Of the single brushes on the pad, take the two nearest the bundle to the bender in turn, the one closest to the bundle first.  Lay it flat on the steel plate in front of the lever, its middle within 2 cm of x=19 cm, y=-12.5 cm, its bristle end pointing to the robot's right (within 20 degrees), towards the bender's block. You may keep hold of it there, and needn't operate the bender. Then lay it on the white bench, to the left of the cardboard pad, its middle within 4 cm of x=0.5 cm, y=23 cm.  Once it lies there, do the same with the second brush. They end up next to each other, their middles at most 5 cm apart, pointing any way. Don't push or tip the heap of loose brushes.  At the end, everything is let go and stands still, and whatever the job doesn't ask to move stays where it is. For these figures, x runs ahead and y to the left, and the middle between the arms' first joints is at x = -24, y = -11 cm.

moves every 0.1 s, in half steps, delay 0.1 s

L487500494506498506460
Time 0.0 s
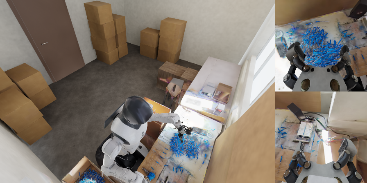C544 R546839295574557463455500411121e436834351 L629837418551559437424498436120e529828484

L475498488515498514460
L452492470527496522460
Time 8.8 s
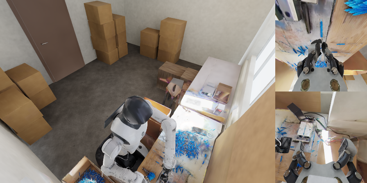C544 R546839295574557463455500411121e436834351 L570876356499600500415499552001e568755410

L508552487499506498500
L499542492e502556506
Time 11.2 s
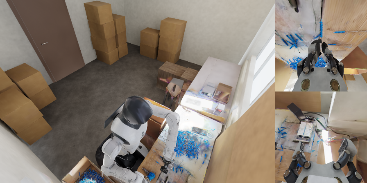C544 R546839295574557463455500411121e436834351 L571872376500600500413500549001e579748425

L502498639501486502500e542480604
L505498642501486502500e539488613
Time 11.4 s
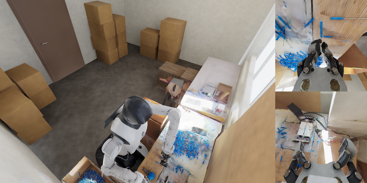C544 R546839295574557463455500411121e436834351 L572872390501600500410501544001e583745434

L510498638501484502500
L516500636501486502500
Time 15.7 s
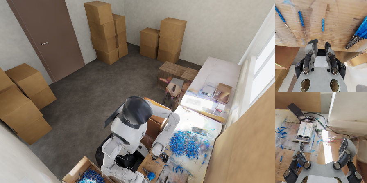C544 R546839295574557463455500411121e436834351 L545874383500600500454500411020e585766436

L503500497
L503500497
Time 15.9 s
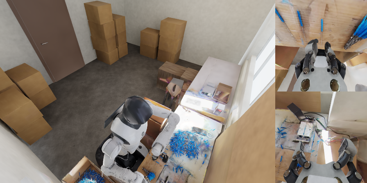C544 R546839295574557463455500411121e436834351 L545874383499600500454500411020e585766435

L503500497
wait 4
L499516503500500500500
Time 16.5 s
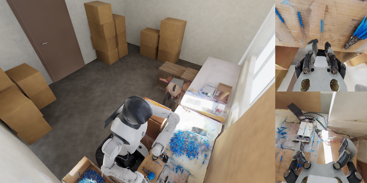C544 R546839295574557463455500411121e436834351 L545874382500600500455500411020e585767435

L493534505500504500500
L491550510e484506467
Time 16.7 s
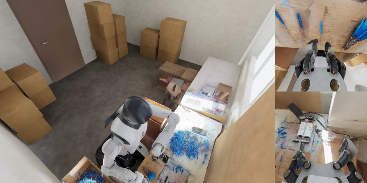C544 R546839295574557463455500411121e436834351 L545875382500600499454499411020e585767434

L493554509e480502460
L503540508
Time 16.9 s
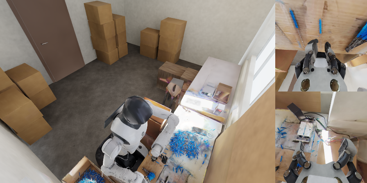C544 R546839295574557463455500411121e436834351 L543881382499600499453498411020e583768432

L503528503
L499518503e486488473
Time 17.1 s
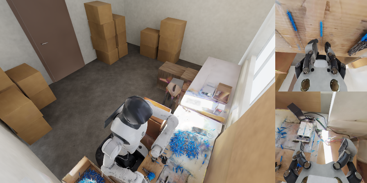C544 R546839295574557463455500411121e436834351 L544885383500600499453499412020e582768429

L499512503e484476467
L507504502
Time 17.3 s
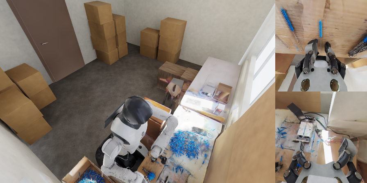C544 R546839295574557463455500411121e436834351 L543886383498600499454499411020e581768427

L509502501
L507502502
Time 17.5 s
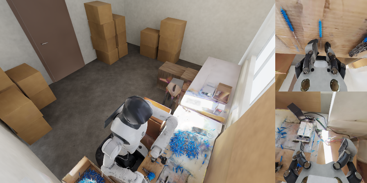C544 R546839295574557463455500411121e436834351 L543886383499600500453499412020e580766425

L507502502
L505502502
L505502502
L505502502
L505502502
L503502503
L503502503
L503502503
L503502501
L503502501
L505502502
L505502502501502497494
L503502501501502497494
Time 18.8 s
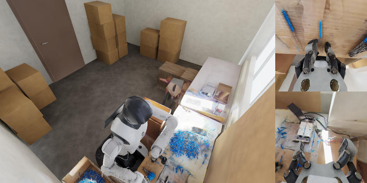C544 R546839295574557463455500411121e436834351 L543886383499600500453499412019e580766425

L503502501499500498490
L502502499500500500491
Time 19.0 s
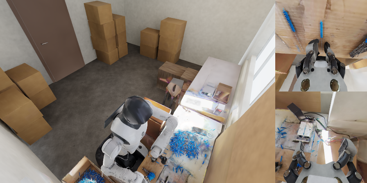C544 R546839295574557463455500411121e436834351 L544886383500600500453500412015e580766425

L500502500500500500492
L498500501500500500495
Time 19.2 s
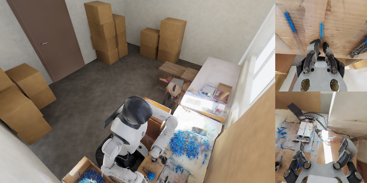C544 R546839295574557463455500411121e436834351 L544886383500600500453500412007e580766425

L496500499500500500495
L494500500
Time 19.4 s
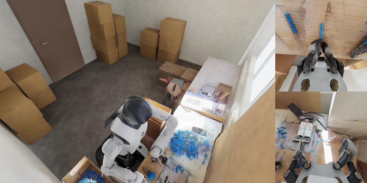C544 R546839295574557463455500411121e436834351 L544886383501600500453500412001e580766425

L494500500
L496500501
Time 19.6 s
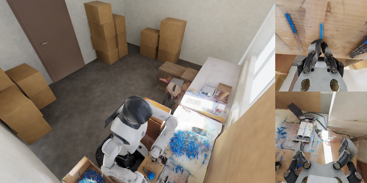C544 R546839295574557463455500411121e436834351 L544886383501600500453500412001e580766425

L496500501
L496500501501500502504
L496500501
hold
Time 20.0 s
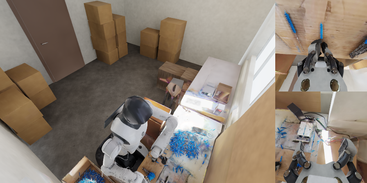C544 R546839295574557463455500411121e436834351 L544886383500600500453500412001e580766425

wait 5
L497478499
L498456501
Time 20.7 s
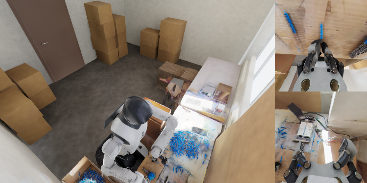C544 R546839295574557463455500411121e436834351 L544886383500600500453500412001e580765425

L501446496
L502450495e493438492
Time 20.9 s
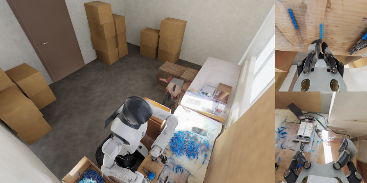C544 R546839295574557463455500411121e436834351 L543881384499600501453500412001e581762426

L503470497e491452486
L508488497
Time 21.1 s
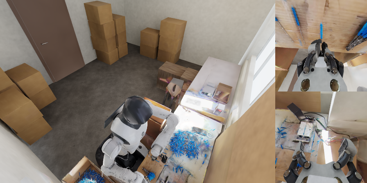C544 R546839295574557463455500411121e436834351 L543877383499600500453500412001e580758425

hold
hold
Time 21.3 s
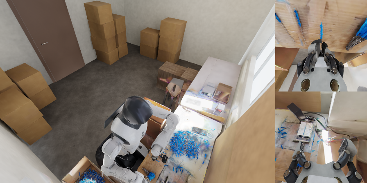C544 R546839295574557463455500411121e436834351 L544876383500600500453500412001e580756425

hold
L506498494500512500500
L512498487500522500500
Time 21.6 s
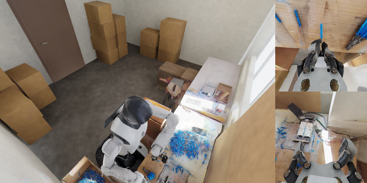C544 R546839295574557463455500411121e436834351 L543876383499600500450500414001e580755424

L529496475499538498500
L537496466499550498500e468460462
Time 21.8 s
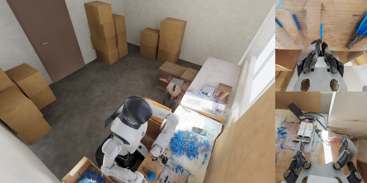C544 R546839295574557463455500411121e436834351 L545876381499600500442500418001e579754423

L543494460499558496500e462458458
L549492460499564496500
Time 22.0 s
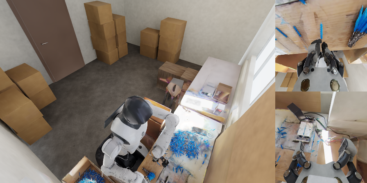C544 R546839295574557463455500411121e436834351 L547876378498600500427499431001e576750419

L549494458499564496500
L551494457499564496500
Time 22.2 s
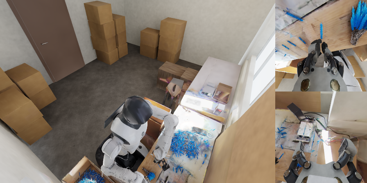C544 R546839295574557463455500411121e436834351 L551875374498600500413499451001e572747416

L547494458499564496500
L549494458499564496500e492508490
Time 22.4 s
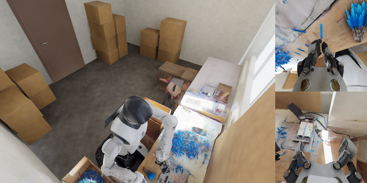C544 R546839295574557463455500411121e436834351 L555875370499600500404499473001e569746413

L546494456499564498500e501518496
L540496457500560500500
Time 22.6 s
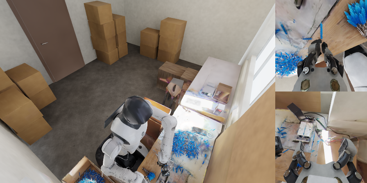C544 R546839295574557463455500411121e436834351 L560874366500600500400500498001e568747412

L538496457499560498500
L539498459499560498500e501526496
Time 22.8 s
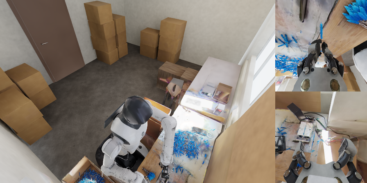C544 R546839295574557463455500411121e436834351 L564874362499600500402499520001e567748411

L534508463499550498500e508538499
L524518464499540503500
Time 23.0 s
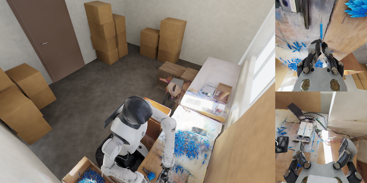C544 R546839295574557463455500411121e436834351 L568873358501600501409501541001e567751410

L513538470499526503500
L510552475498514501500
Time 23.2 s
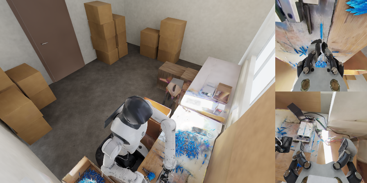C544 R546839295574557463455500411121e436834351 L570876355500600500415500553001e566755409

L502548487500506500500e500564500
L499534492e505552507
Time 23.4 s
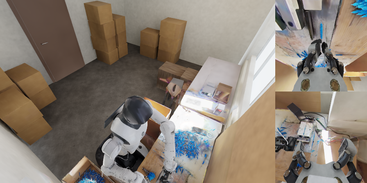C544 R546839295574557463455500411121e436834351 L571881353501600500418500557001e566761408

L495520491
L499512496
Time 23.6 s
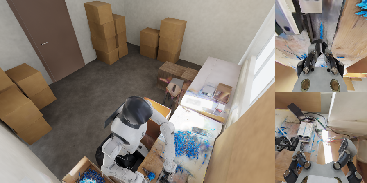C544 R546839295574557463455500411121e436834351 L571884352500600500417500556001e566766409

L499506498
L497504499
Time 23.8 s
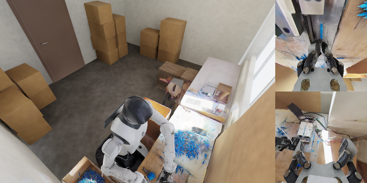C544 R546839295574557463455500411121e436834351 L571884352500600500417500556001e566766409

L497504499e507512508
Le507512508
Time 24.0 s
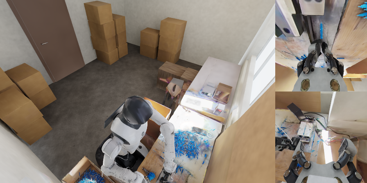C544 R546839295574557463455500411121e436834351 L571884352501600500418500557001e566767409

L496504499
hold
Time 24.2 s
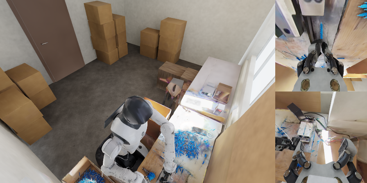C544 R546839295574557463455500411121e436834351 L571884352500600500418500557001e567768410

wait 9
L496482506
L494460508
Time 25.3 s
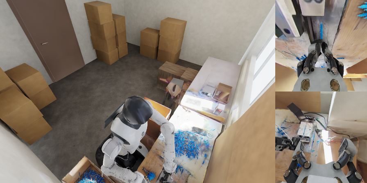C544 R546839295574557463455500411121e436834351 L571884352500600500418500557001e567767410

L497440535500498500500
L502434561499494498500
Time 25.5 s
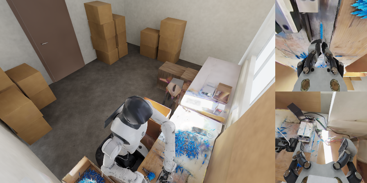C544 R546839295574557463455500411121e436834351 L570879355500600500417500556001e570760413

L501454601500490500500e564434580
L500472623498486501500e566452598
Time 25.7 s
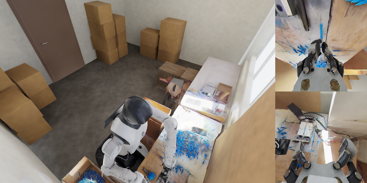C544 R546839295574557463455500411121e436834351 L571875362501600500416501554001e574755417

L497488639499484503500
L497492637501486502500
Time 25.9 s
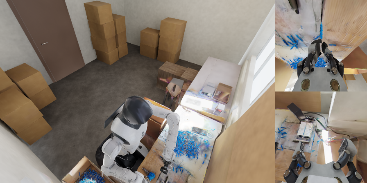C544 R546839295574557463455500411121e436834351 L571873375501600500413501549001e580751427

L502498641503486501500
L504498640500486500500e535486613
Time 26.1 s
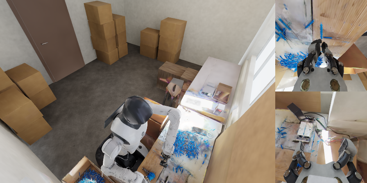C544 R546839295574557463455500411121e436834351 L571872388500600500410500544001e584747436

L511498640500484500500e531492625
L509500641501484502500
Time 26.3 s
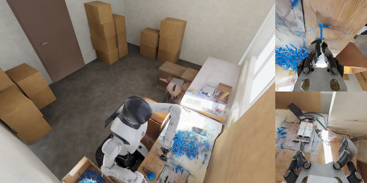C544 R546839295574557463455500411121e436834351 L572872402501600500408501540001e588746447

L516500638501486502500
L521500639501486502500
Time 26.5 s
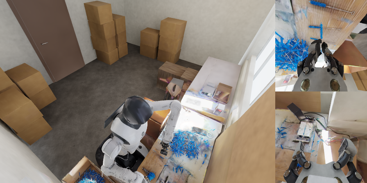C544 R546839295574557463455500411121e436834351 L573873420500600500406500535001e589744462

L524504636500488500500e485494634
L524508636500488500500e474502638
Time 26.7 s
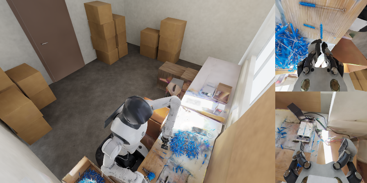C544 R546839295574557463455500411121e436834351 L576873430500600500405500532001e588743471

L520524618501488502500
L519538597500490500500
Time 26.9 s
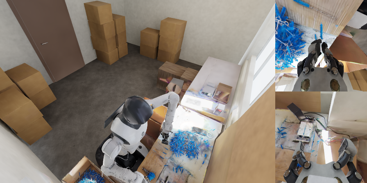C544 R546839295574557463455500411121e436834351 L578874443500600500404500529001e586743483

L514548559500494500500
L506552530
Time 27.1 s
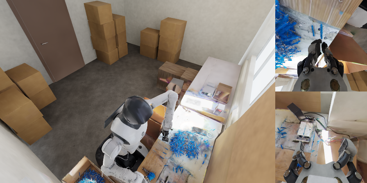C544 R546839295574557463455500411121e436834351 L579879452500600500404500526001e585745488

L503540508
L501528502e505526496
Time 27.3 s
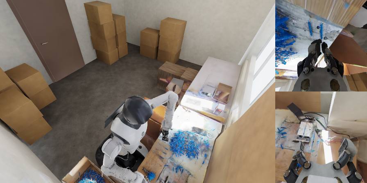C544 R546839295574557463455500411121e436834351 L580883454500600500403500525001e586748488

L501512497e501514504
L502504499
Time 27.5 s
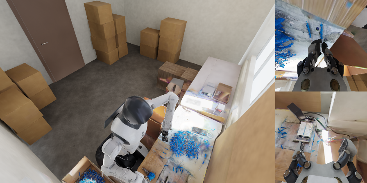C544 R546839295574557463455500411121e436834351 L580886454500600500403500526001e586750487

hold
hold
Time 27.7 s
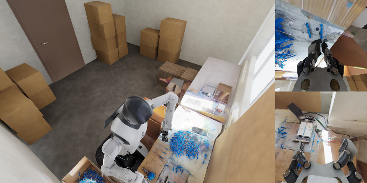C544 R546839295574557463455500411121e436834351 L580886454500600500403500526001e586751487

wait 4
L502496499500498500517
L500494500500498500517
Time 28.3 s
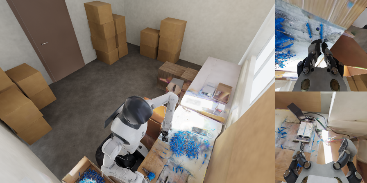C544 R546839295574557463455500411121e436834351 L580886454500600500403500525004e586751488

L500472500500500500513
L498452501
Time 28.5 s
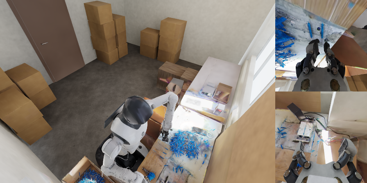C544 R546839295574557463455500411121e436834351 L580885454500600500403500525015e586750489

L501428497
L501414497
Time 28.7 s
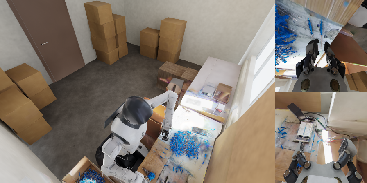C544 R546839295574557463455500411121e436834351 L580877455499600501403499525017e583745493

L502426495e460462554
L502444495e466474542
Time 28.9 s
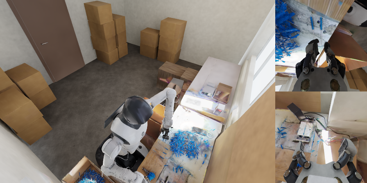C544 R546839295574557463455500411121e436834351 L580869455500600501403499525017e579741498

L501472496
L501490496
